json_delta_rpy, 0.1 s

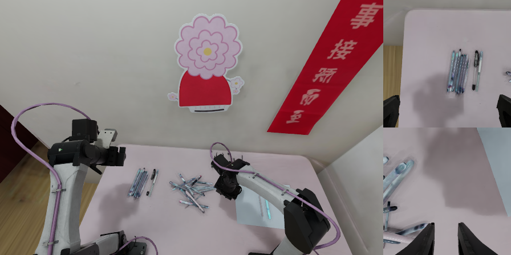R 245 -113 89, -3 1 -100, -48 -88 1, 21. L 276 361 312, 48 3 -88, 4 -100 -1, 90. Camera -45 42 896, 65 3 -76, 7 -100 3

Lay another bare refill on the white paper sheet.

{"right": {"position": {"x": 0.3, "y": 12.2, "z": -1.4}, "rotation": {"roll": -0.2, "pitch": -0.2, "yaw": -1.8}, "grip": 0.24}}
